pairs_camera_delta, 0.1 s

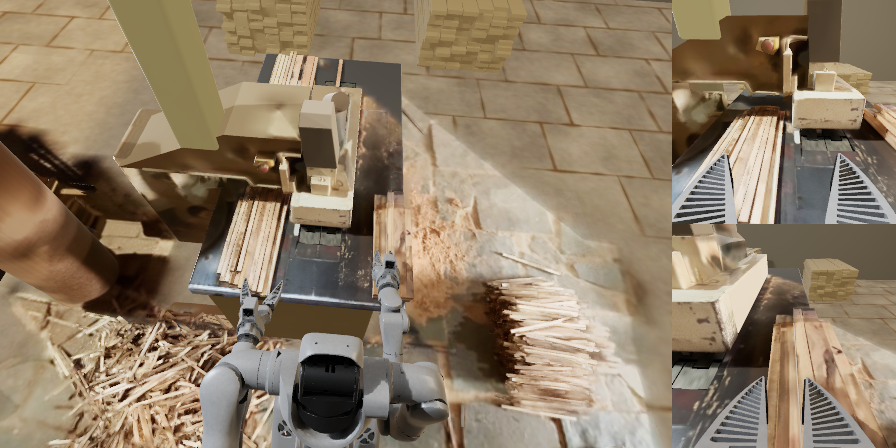R 196 123 1431, 5 -46 89, 100 7 -2, 43. L -260 211 1251, 4 -60 80, 100 6 0, 119. Camera 1426, 2 -53 -85

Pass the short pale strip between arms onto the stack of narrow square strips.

R: position x=-9 y=-21 z=+23 rotation rx=-1.5 ry=-0.4 rz=-0.4 grip=+1 | L: grip=-1
